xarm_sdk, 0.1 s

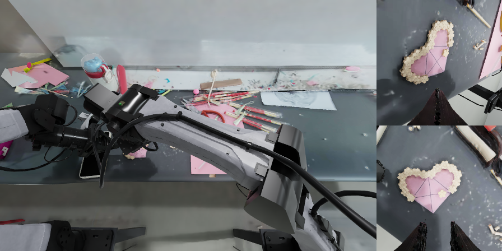R 271 152 105, 24 23 -94, 60 -80 -4, 23. L 269 239 71, 14 -68 -72, 14 -71 69, 0. Camera 57 -4 562, 51 1 -86, 1 -100 -1
right.set_servo_cartesian([271.1, 152.1, 105.1, -177.6, -19.5, 36.4])
right.set_gripper_position(208)
left.set_servo_cartesian([268.9, 239.4, 71.4, 136.1, -0.3, 11.4])
left.set_gripper_position(0)

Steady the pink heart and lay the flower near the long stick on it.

finish()
